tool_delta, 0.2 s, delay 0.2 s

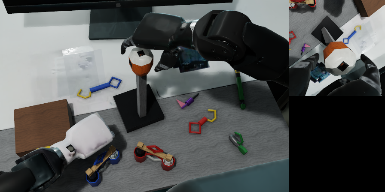R -5 566 396, -23 97 9, -90 -24 37, 72, tips 3 73 175, 4 166 184, -7 91 119, -27 92 121, -46 95 119. L -108 760 284, 6 97 25, 85 -18 49, 0, tips 14 113 161, 16 140 167, 22 103 108, 41 105 108, 58 110 104. Camera 868, 0 88 48, 100 0 0

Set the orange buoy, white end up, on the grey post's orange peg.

R499500488499500500508i500501500 L500500500t500500500i500500500
